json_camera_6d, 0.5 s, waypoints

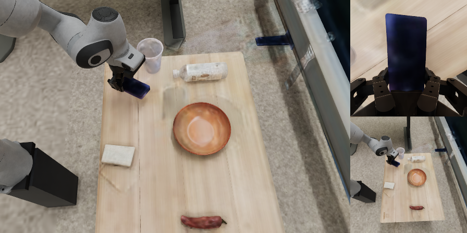R -188 -130 1016, 1 45 89, -49 78 -39, 54. Camera 931, -1 -45 -89
{"arm": {"position": [-0.188, -0.130, 1.016], "rotation": [0.872, 0.435, -0.226, -0.490, 0.778, -0.393], "gripper": 0.054}}

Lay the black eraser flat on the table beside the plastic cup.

{"arm": {"position": [-0.215, -0.171, 1.064], "rotation": [0.871, 0.436, -0.227, -0.492, 0.781, -0.384], "gripper": 0.015}}
